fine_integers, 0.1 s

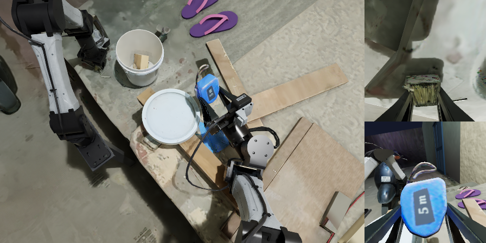R 351 133 168, 9 99 9, 99 -8 -14, 58. L 177 620 -167, -9 -5 -99, 57 -82 -1, 34. Camera 141 2 744, 18 21 -96, 78 -62 1
35086,13299,16830,-12656,-9962,-12073,5803,17748,62029,-16740,29724,9301,-1584,3427

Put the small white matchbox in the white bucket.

35091,13303,16842,-12652,-9964,-12076,1654,17811,61947,-13321,29619,9389,-1454,3108
